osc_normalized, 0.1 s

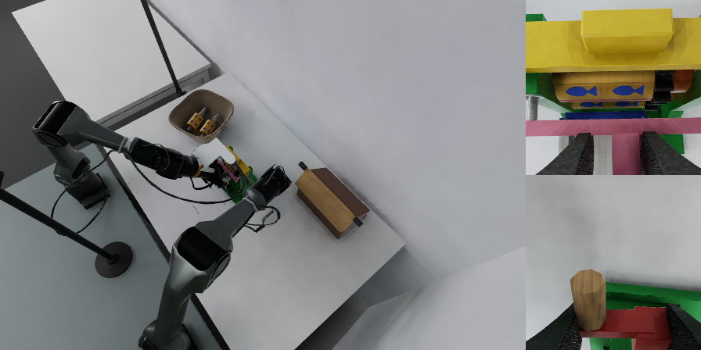R 434 -87 74, 8 38 -92, -99 -6 -11, 51. L 362 18 122, 56 6 -82, 7 -100 -2, 30. Camera 187 -437 902, 30 41 -86, 80 -60 -1

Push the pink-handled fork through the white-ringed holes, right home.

[0.000, 0.000, 0.000, 0.000, 0.000, 0.000, 0.15, 0.014, 0.002, -0.001, 0.000, 0.000, 0.000, 0.35]
